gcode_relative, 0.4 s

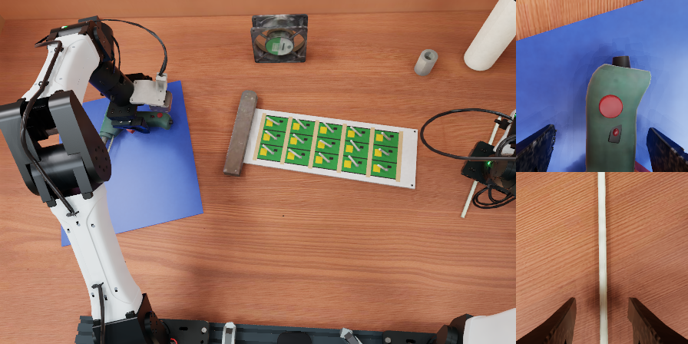R 346 -373 23, 42 -21 -88, -46 -89 -1, 41. L 458 335 24, 0 -20 -98, -100 4 -1, 70. Camera 40 9 748, 37 9 -93, 5 -100 -8

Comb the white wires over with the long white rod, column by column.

T1 G91 G1 X1.0 Y-0.1 Z-0.5 A0.0 B0.0 C0.0 S39.9
T2 G91 G1 X-0.1 Y0.3 Z0.6 A0.0 B0.0 C0.0 S69.6
